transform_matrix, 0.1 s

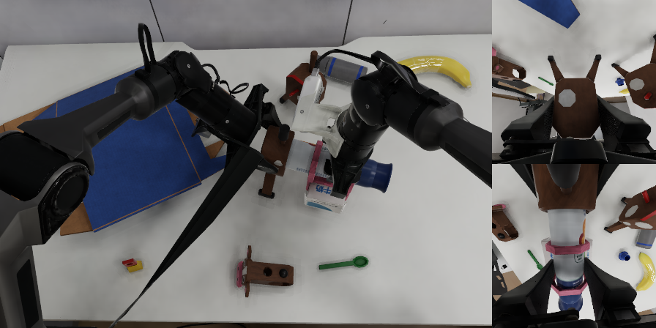R 294 -128 144, 3 12 -99, 96 -28 -1, 48. L 326 -26 126, -19 -64 -75, 96 -28 0, 62. Camera -11 -21 851, 40 5 -92, 1 -100 -5
right matrix: 0.283 0.959 0.026 0.294 0.951 -0.284 0.124 -0.128 0.127 -0.011 -0.992 0.144; gripper: 0.048
left matrix: 0.215 0.959 -0.185 0.326 0.715 -0.283 -0.639 -0.026 -0.665 0.005 -0.747 0.126; gripper: 0.062

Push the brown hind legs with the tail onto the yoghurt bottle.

right matrix: 0.284 0.959 0.025 0.294 0.951 -0.285 0.124 -0.128 0.126 -0.011 -0.992 0.144; gripper: 0.005
left matrix: 0.195 0.960 -0.202 0.324 0.688 -0.281 -0.669 -0.032 -0.699 -0.008 -0.715 0.123; gripper: 0.021
